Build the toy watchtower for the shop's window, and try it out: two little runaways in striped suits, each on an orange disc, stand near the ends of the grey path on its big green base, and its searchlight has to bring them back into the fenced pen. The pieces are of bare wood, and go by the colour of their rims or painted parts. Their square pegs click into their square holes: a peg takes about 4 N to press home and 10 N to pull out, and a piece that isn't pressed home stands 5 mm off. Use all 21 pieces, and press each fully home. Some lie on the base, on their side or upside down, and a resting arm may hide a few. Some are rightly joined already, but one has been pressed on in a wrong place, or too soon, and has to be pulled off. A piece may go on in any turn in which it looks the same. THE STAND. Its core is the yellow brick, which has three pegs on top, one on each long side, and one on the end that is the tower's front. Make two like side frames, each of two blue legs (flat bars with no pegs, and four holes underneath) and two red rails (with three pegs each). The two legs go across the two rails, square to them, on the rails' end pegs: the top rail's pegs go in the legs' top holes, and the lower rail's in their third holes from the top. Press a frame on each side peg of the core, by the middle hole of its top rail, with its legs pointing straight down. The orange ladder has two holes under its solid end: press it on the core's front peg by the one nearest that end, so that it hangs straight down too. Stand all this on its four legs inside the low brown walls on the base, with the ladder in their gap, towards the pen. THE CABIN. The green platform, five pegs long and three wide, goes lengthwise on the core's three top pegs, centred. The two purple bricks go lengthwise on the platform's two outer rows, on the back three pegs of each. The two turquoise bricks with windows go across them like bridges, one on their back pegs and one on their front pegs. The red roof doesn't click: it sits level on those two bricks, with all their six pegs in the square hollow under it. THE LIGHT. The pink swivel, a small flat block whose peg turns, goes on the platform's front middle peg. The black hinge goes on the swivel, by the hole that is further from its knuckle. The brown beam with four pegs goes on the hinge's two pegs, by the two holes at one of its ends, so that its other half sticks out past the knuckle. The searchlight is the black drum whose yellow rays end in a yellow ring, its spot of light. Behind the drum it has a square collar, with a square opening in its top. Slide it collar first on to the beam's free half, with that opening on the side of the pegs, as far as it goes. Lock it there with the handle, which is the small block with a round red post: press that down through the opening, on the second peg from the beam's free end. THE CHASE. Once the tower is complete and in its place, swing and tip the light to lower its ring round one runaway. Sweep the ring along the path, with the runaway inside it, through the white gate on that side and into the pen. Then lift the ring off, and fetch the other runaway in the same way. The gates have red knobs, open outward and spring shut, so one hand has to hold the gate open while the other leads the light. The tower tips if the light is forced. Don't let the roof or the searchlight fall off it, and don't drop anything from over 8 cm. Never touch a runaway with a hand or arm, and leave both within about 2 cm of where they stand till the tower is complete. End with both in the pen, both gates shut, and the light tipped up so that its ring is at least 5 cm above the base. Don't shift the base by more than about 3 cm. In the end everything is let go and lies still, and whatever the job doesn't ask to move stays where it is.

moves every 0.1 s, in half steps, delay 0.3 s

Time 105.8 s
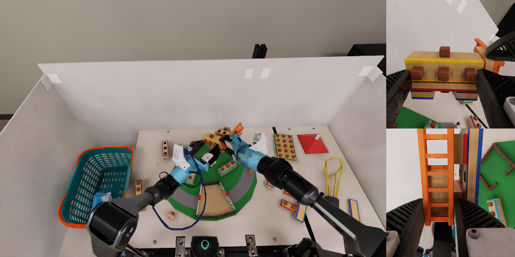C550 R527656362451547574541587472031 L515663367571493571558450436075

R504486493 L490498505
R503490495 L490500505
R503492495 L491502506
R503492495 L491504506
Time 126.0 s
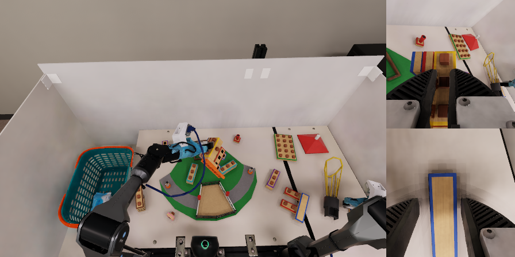C550 R667721317508597525593502465049 L515663366578542546562437453012

R507502500499498497460
R506502501498498499460
R504502500500500500464
R504500500500500500470
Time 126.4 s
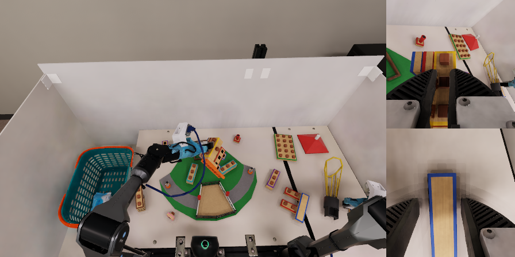C550 R667721317508597525594501465043 L515663366578542546562437453012

R504500500500500500470
R502500501500500500470
hold
hold
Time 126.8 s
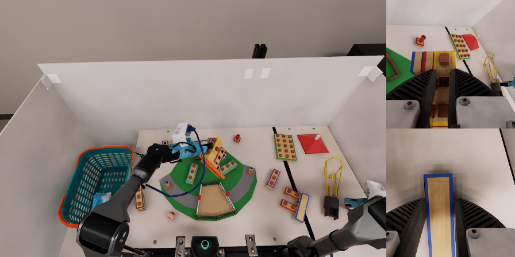C550 R668721317508597525594501465031 L515663366578542546562437453012

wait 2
R499468502
R495436504
R480402506498504499490
R461380506499506497490
R433386512499508497490
R409400516500508500490
R401434518499508502490
